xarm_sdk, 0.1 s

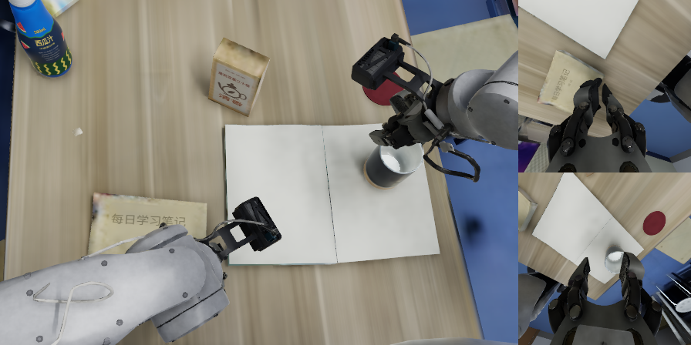R 424 -146 227, 28 18 -94, 64 -77 5, 55. L 250 133 114, 15 -22 -96, -90 -43 -4, 0. Camera 168 184 859, 29 -18 -94, -12 -98 15
right.set_servo_cartesian([424.4, -145.8, 226.7, 177.2, -19.1, 40.6])
right.set_gripper_position(390)
left.set_servo_cartesian([250.3, 132.8, 114.0, -177.4, -15.3, -65.1])
left.set_gripper_position(0)

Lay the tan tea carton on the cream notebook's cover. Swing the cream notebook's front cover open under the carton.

right.set_servo_cartesian([448.5, -116.6, 234.0, 177.6, -20.9, 43.4])
right.set_gripper_position(436)
left.set_servo_cartesian([244.3, 151.7, 112.1, -173.3, -13.8, -70.6])
